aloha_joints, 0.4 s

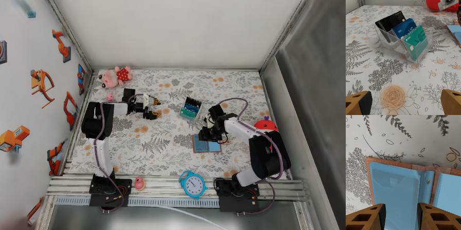R joints 19 91 49 -41 -21 17, 240 -160 33, -1 37 -93, 6 -93 -37, 31. L joints -9 123 68 2 69 51, 411 88 64, 9 -96 -27, -100 -10 2, 66. Camera -118 -12 946, 48 2 -87, 2 -100 -1
[-0.155, 2.153, 1.188, 0.040, 1.210, 0.885, 0.71, 0.338, 1.583, 0.847, -0.708, -0.363, 0.290, 0.33]

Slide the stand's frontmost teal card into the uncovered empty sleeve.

[-0.155, 2.153, 1.188, 0.040, 1.210, 0.885, 0.71, 0.336, 1.653, 1.092, -0.990, -0.267, 0.043, 0.32]
